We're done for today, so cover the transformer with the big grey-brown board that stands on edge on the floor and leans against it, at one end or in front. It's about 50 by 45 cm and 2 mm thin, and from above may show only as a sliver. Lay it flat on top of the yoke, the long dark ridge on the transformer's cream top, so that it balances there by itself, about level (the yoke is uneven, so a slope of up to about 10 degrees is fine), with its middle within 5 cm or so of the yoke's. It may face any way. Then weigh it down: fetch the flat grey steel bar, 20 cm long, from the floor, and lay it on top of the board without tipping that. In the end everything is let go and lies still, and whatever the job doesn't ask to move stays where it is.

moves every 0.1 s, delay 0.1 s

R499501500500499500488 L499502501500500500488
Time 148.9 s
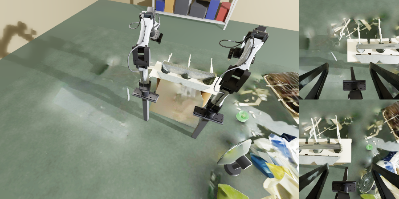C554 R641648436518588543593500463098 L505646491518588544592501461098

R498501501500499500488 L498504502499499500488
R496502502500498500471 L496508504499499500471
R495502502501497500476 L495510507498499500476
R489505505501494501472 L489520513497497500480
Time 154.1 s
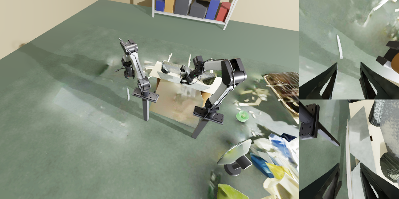C554 R562706446441579520545511589047 L448764512504599515600495505054

R493498498500497503500 L476537501502496503500
R493499498500497503500 L482528497500497501500
R493498498500497503500 L482528496500496501500
R493499498500497503500 L479530502502496503500
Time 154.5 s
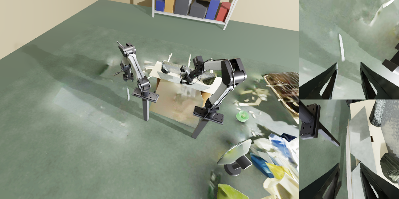C554 R562706446441578520544511589047 L444774511502599516600496508054

R493499498500497503500 L477538501502495503500
R493499498500497503500 L484529496500496502500
R494499497499498503500 L487529496500497501500
R494499497499498503500 L487527502502498502500
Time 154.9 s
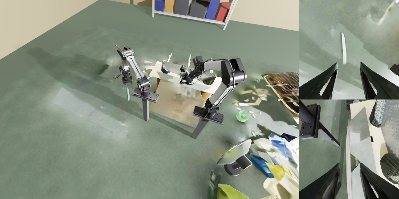C554 R562706446441578519544511589047 L440785510501599516599498511054

R495499498 L487529503502498502500
R495499498 L490528498
R495499498 L491523499
R496499498 L491518502
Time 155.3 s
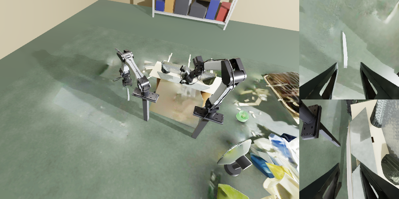C554 R561706446440578519543512589047 L438793510500599517599498512054

R496499498 L491514503502498502500
R496499498 L492513503
R496499499 L493512501
R496499499 L493512501
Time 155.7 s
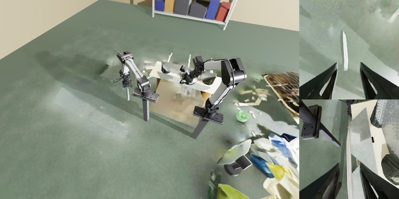C554 R561706446440578519543512589047 L438797510499598518599498512054

R496499499 L493512501
R497499499 L493512502
R497499499 L493509502
R497499499 L493506501
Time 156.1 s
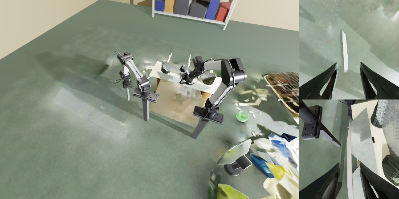C554 R561706446439577518543512590047 L438800510499598517599498512054

R497499499 L493503502
R497499499 L493503502
R498499500 L493503502
L493503502
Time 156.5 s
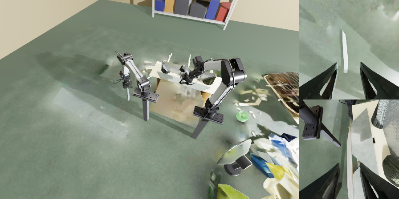C554 R561706445439577518542513590047 L438800510499598517599498512054

L493503502
L494503501
L497502499
L499501499
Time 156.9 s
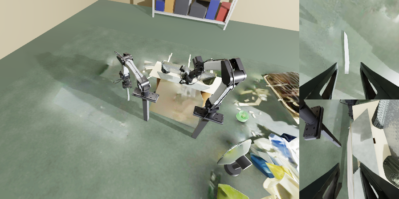C554 R560705445438577518542513590047 L436801510498598518599499513054

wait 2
R499507500
R499515499
R499528494
R499535491
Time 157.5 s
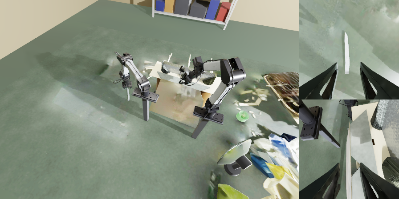C554 R560708447438576520542511590047 L436801510498598518599500513054

R500526491497500499500
R501520492497500499500
R500516496
R497514490499501499489
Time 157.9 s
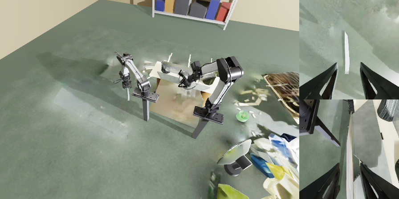C554 R560716445438576519541511591047 L436801510498598518599500514054

R496510483498501499489
R498507484497502498494
R500504489498503498488
R500503490499503498489
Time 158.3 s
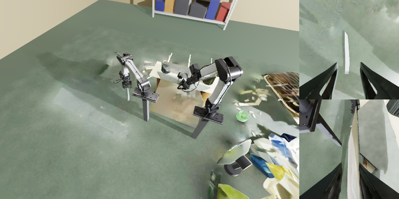C554 R557719441437576517539513591034 L436801510498598518599499514054

R499503490500503498495
R499501492500503498500
R501500496500503499500
R501501498501503499494
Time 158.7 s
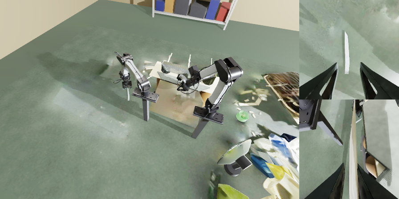C554 R556721438437576515539514591026 L436801510498598518599499514054

R501502497501502499494
R501503496
R502501498500502499480
R502500499501502499480
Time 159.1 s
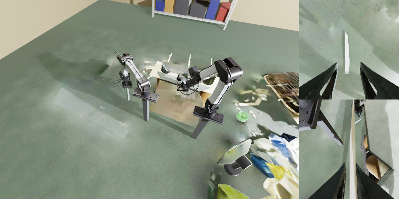C554 R556722437437576516540513591013 L436801510498598518599499514054

R502500499500502499495
R502500498
R501500498
R501500498
R501500498
R501500497
R501500497
R501500498
R501500497
R501500497
R501500497
R501500498
R501500497
R501500498
R501500498
R501500498
R501500498
R501500498
R502500498
R502500498
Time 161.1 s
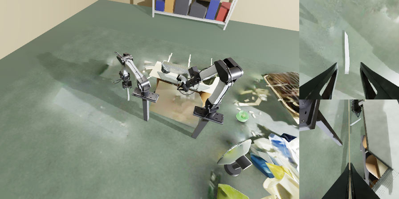C554 R556722437438576517541513590002 L436801510498598518599499514054

hold
hold
hold
R501492500
R501483500
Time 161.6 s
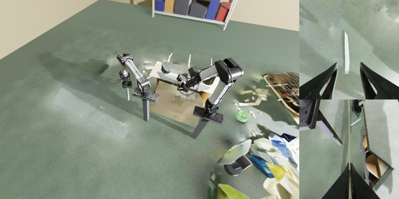C554 R556722437438577517541513590002 L436801510498598518599499514054

R500466503
R496451508503501502499
R487434515509500504499
R479422521514500506499
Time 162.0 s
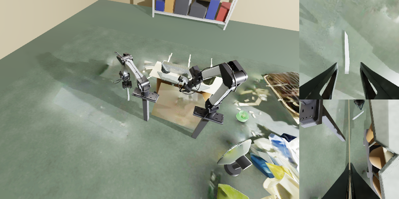C554 R560718430443582510543518589002 L436801510498598518599499514054

R477430527516500508499
R474426524516500510499
R474423516514501509499
R473416507513501508499
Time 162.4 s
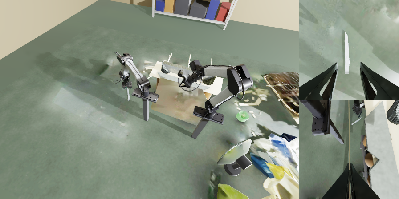C554 R556703431443581516541510591002 L436801510498598518599499514054

R477430511512501509499
R476425513514502510499
R477419510515502509499
R480429508513502509499
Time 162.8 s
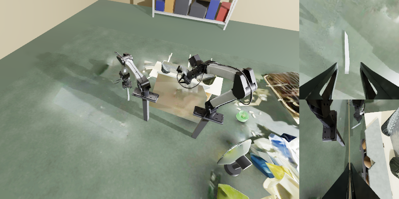C554 R551688428444580520540506591002 L436801510498598518599499514054

R480423507514502511499
R480416505515502511499
R484426506514502510499
R483419504515502512499
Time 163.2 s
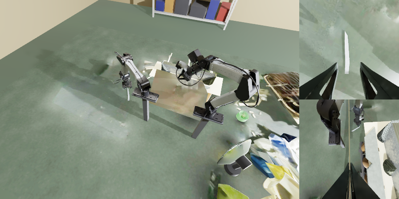C554 R548677426443579523540503592002 L436801510498598518599499514054

R486412502516503512499
R489424503515503511499
R490418502516504513499
R492412499517505513499
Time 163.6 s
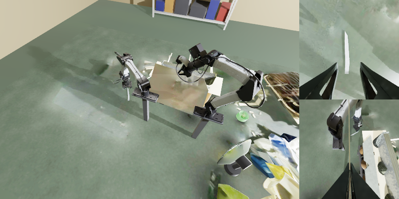C554 R545664424441576528540498591002 L436801510498598518599499514054

R494422501515505512499
R496417500516506514499
R499411498517507514499
R500423499516506513499
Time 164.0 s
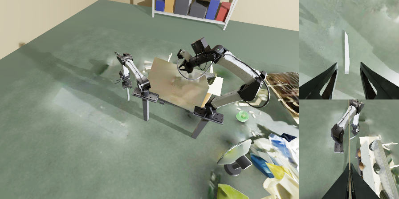C554 R544648419440572534542492590002 L436801510498598518599499514054

R501418500517508515499
R503413497518509515499
R504423500516509514499
R504419502517511516499
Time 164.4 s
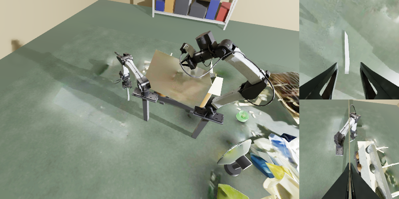C554 R544635415437567540544488589002 L436801510498598518599499514054

R505416500518513516499
R506428502516511514499
R508421502517514517499
R507416500520516518499
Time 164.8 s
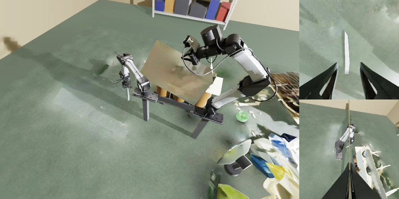C554 R543622411435559547547483586002 L436801510498598518599499514054

R507427504518515516499
R509422506519518519499
R509422506521521518499
R505418504525522518499
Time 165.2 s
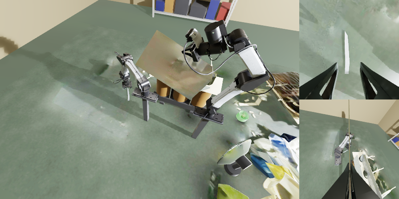C554 R540608405433549556551475583002 L436801510498598518599499514054

R504425510527524516499
R508434516527525512499
R511449522527525505499
R512459525528523498499
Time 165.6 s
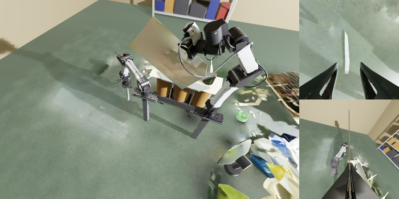C554 R532595401434531568558464573002 L436801510498598518599499514054

R513472527526522493499
R511486527525520487499
R510500528522519481499
R511504529520518480499
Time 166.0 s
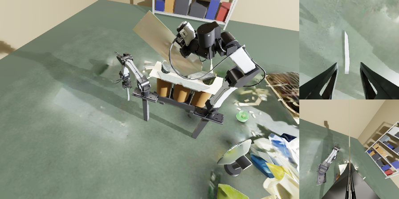C554 R527593404443519580562447558002 L436801510498598518599499514054

R516507534519519481499
R518510537518519481499
R524500530515517486499
R528498530514517488499
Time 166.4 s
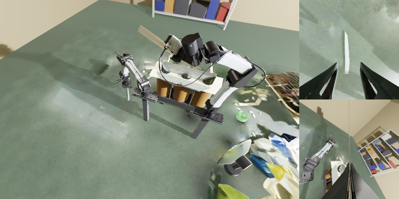C554 R522605411452520586552428546002 L436801510498598518599499514054

R529498531513517490499
R529501532513518489499
R528507533513518487499
R527509532512518487499
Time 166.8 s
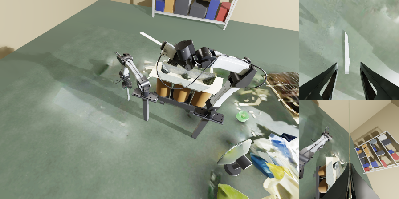C554 R522614417460520589547420539002 L436801510498598518599499514054

R528509531512518487499
R530508531511518488499
R531507530511518488499
R532506529511519488499
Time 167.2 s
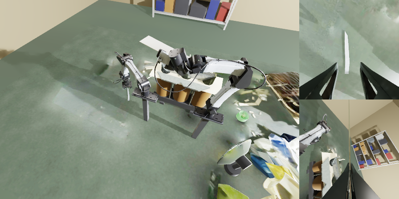C554 R522628424468521593539414533002 L436801510498598518599499514054

R531506529511519489499
R531507528512519488499
R531508527511519488499
R532511526511519486499
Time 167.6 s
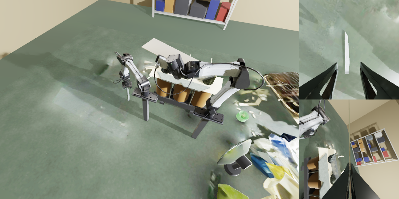C554 R524640430476520595535411528002 L436801510498598518599499514054

R531512526511520485499
R530513526510520484499
R529517525509520482499
R528519524509519483499
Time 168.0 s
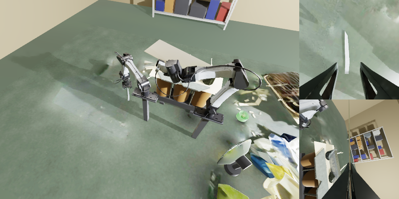C554 R527651436484518597531407522002 L436801510498598518599499514054

R528518523509519483499
R528520521508518482499
R530521521507519481499
R530521520507519482499
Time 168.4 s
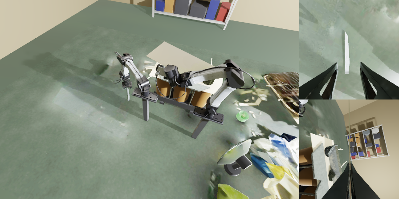C554 R530663441492516598525405518002 L436801510498598518599499514054

R530519519507519483499
R529516516506518483499
R528512514505517484499
R526507513505517485499
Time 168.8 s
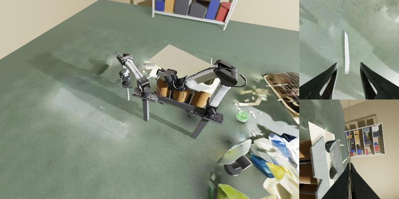C554 R533675445499515599518403515002 L436801510498598518599499514054

R524501511506516487499
R523499510506515488499
R523497509505515488499
R523497509504515488499
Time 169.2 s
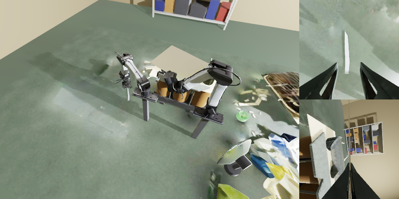C554 R535681447503513599516402513002 L436801510498598518599499514054

R522496508504515489499
R521495508505514490499
R521495508505514490499
R521494508504514489499
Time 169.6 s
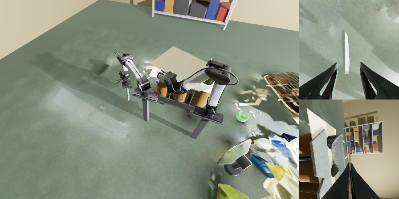C554 R536683448505513599514402512002 L436801510498598518599499514054

R520493507504514489499
R519489506504513490499
R519488506504513491499
R519488506504513491499
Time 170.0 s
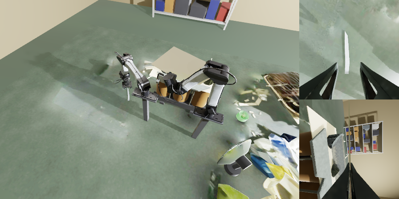C554 R537685448506513599513402512002 L436801510498598518599499514054

R519488506504513491499
R519488505504513491499
R518488505504513491499
R518487505504513491499
R518487506505513491499
R518486506505513492499
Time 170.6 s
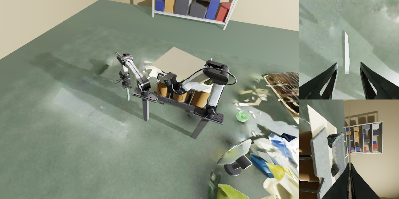C554 R537685448506513599512402512002 L436801510498598518599499514054

R518487505504513491499
R519489505504513490499
R518487505504513491499
R517486506504513492499
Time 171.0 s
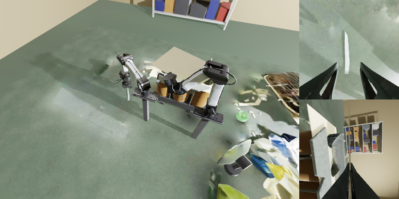C554 R537685448506513599512401512002 L436801510498598518599499514054

R517487506504512492499
R517485506505512494499
R517485506505512493499
R517487505504512492499
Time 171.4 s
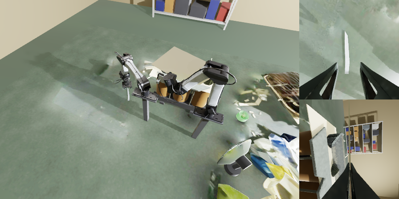C554 R537685448506513599512401512002 L436801510498598518599499514054

R517487505504513491499
R517487506504513491499
R518491504504512490499
R519496503505512489499
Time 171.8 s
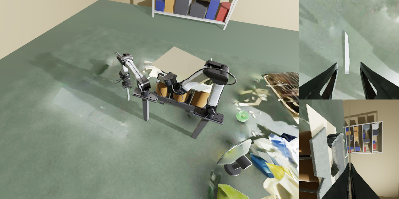C554 R537685448506512599512401512002 L436801510498598518599499514054

R522505501505512486499
R523512499504512483499
R521509499503512484499
R520506500503511485499
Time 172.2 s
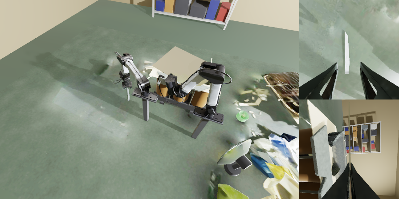C554 R539689448507509599509401509002 L436801510498598518599499514054

R518503500504511486499
R516505500503510485499
R515505500501510485499
R514504500501510486499
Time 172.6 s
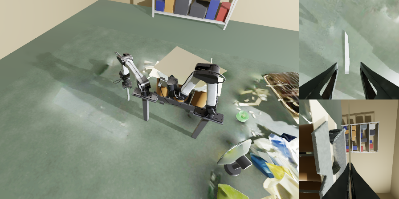C554 R541693447509506599506400506002 L436801510498598518599499514054

R512502501501509489499
R511504501501509489499
R510502501501509490499
R510501501501508490499
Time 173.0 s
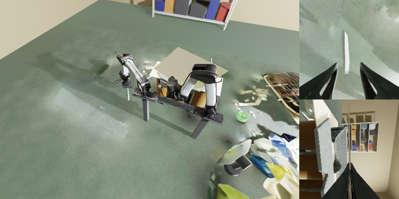C554 R542695447510506599504400505002 L436801510498598518599499514054

R510501501501508491499
R510499501501508491499
R510498501501508491499
R510497501501508492499
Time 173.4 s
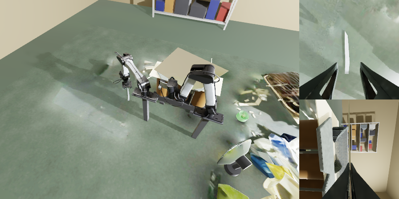C554 R542696447510506599502400505002 L436801510498598518599499514054

R509497501501508492499
R509497501501508492499
R509497501501508492499
R509496501501508492499
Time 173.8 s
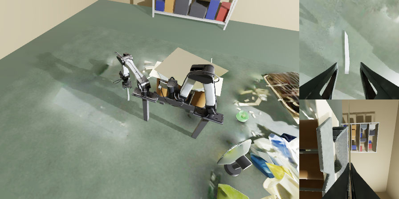C554 R542697447510505599502400505002 L436801510498598518599499514054

R509496501501508492499
R508498499501508492499
R507501497501508492499
R508501497501508492540
R508500498500508492540
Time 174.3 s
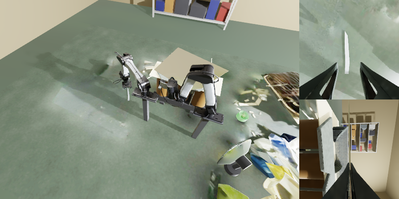C554 R542697446512505599499400505017 L436801510498598518599499514054

R506500499500507495534
R504499500501505498511
R501496501502505501505
R501497501502504501500
